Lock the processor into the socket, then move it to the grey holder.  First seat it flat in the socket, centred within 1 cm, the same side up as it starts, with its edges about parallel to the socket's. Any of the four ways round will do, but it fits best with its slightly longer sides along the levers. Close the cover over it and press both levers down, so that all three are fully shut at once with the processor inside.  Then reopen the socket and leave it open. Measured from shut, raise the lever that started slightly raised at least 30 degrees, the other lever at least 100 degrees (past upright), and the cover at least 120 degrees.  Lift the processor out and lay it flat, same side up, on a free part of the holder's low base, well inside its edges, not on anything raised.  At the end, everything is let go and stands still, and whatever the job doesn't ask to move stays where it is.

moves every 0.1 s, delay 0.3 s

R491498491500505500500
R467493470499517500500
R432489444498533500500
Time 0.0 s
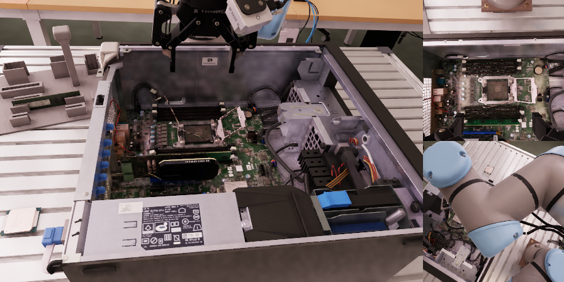C546 R501576359497600509599502510088

R400490430497544500500
R384496433497547500500
R389502448497541500500
R420504469498529500500
R462503487499513500500
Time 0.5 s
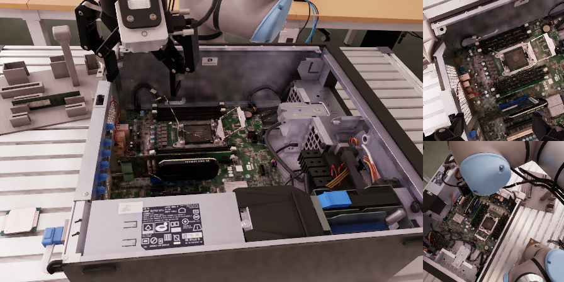C546 R475573339500600507595502468088

R490501497500504501500
hold
hold
hold
hold
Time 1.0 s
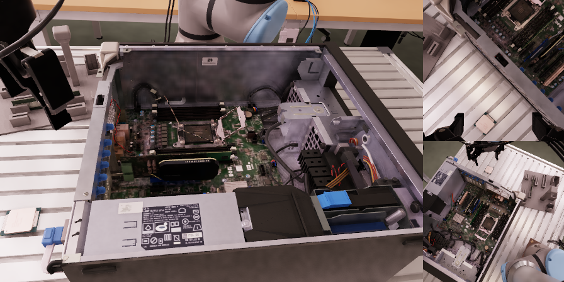C546 R450574328502600505580501439088

R498503498500502500500
R491512494499508500500
R483525488499517501500
R474536483499526501500
R471544481499532501500
R468548482498534501500
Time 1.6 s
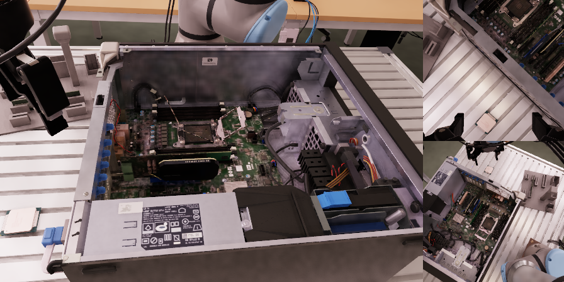C546 R448576326502600504576502435088

R470549484498533502500
R474546488499530501500
R480537491499525501500
R486524495499516500500
R493511498499507500500
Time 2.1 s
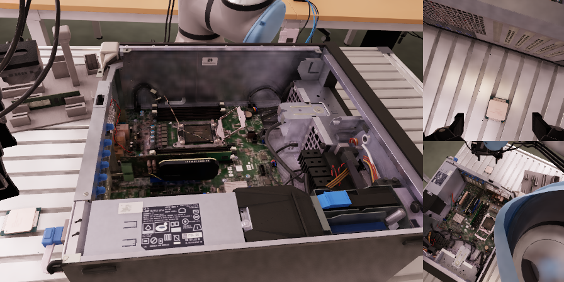C546 R436596318500600501536501407088

R498503500
hold
hold
hold
R499506500500500500469
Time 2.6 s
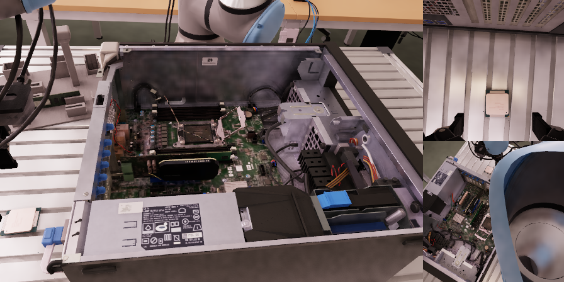C546 R431604316500600500518500402088

R499511499500500500469
R500515499500500500470
R500514499501500500488
R501513500
R500509499
R500507499
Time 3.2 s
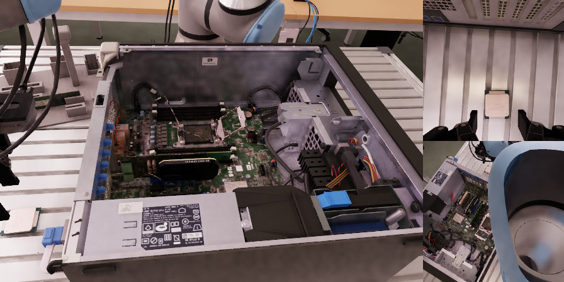C546 R431608316500600500518500402056

R500508499
R500508499
R501508500
R501508500
R501508500
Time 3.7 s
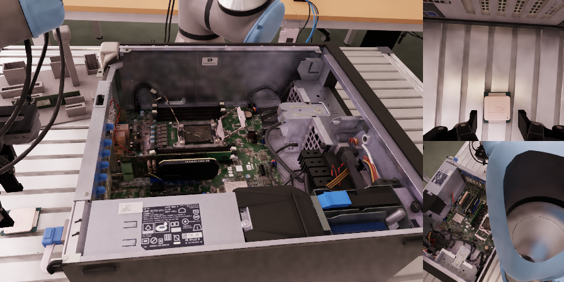C546 R431612316500600500517500402057

R500507500
R501506500
R500505500
R500505500
R500505500
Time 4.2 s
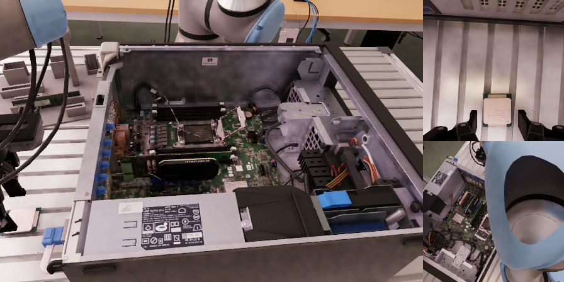C546 R431615316500600500517500402057

R501504500
R501504500
R501504500
R500504500
R500504500
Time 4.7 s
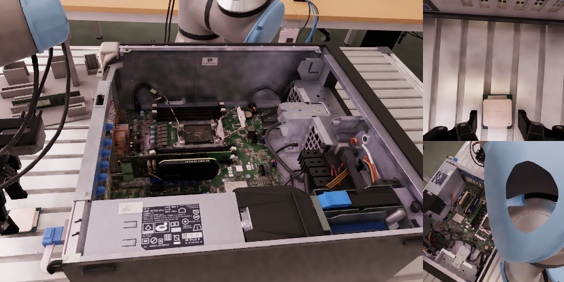C546 R431616316500600500517500402057

R500504500
R500504500
R500504500
R501504500
R501504500
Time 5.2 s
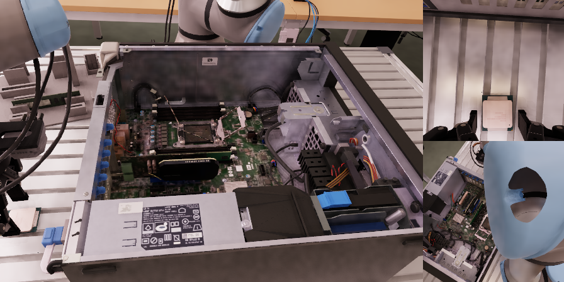C546 R431618316500600500517500402057

R501503500
R500502500
hold
hold
hold
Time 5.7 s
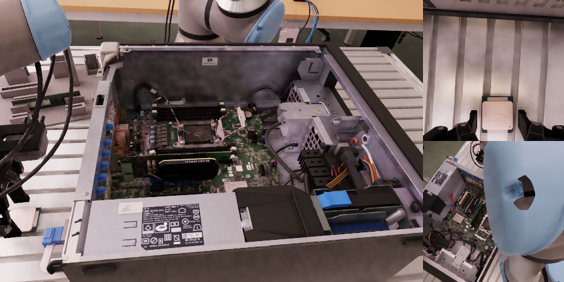C546 R431619316500600500518500402057

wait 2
R500501499
R500502499
R500503499
R500502500
R500502500
R501503500
R500503500
R500503500
R500503501
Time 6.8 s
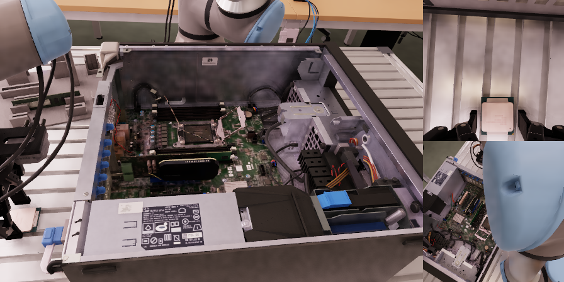C546 R431620315500600500518500402057

R501503501
R501502501
hold
hold
hold
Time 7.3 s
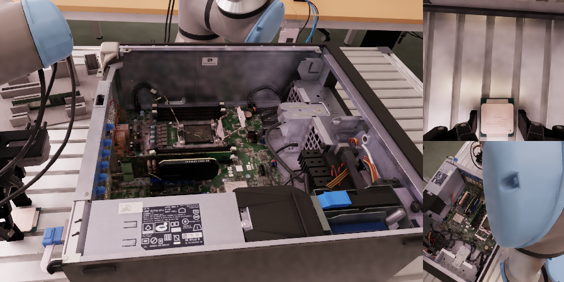C546 R431621315500600500518500402057

hold
R500501500500499500473
R500500500500499500473
R500500500500500500474
R500500500500500500485
R500500500500500500486
R500500500500500500486
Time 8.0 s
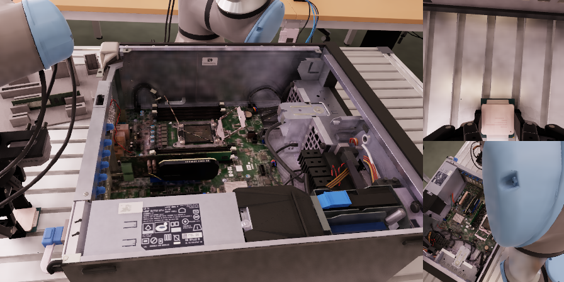C546 R431622316500600500518500402045

hold
hold
hold
hold
R500494500
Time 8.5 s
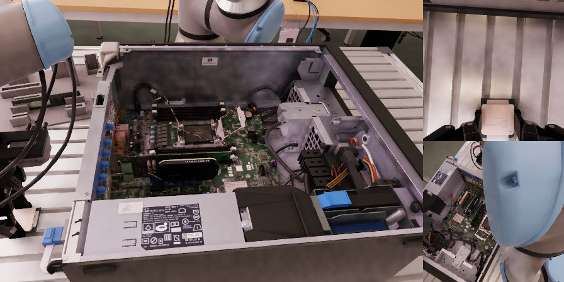C546 R431622316500600500518500402045

R500488500
R500482500
R499484499
R499491499
R499496499
R499497499
R499497499
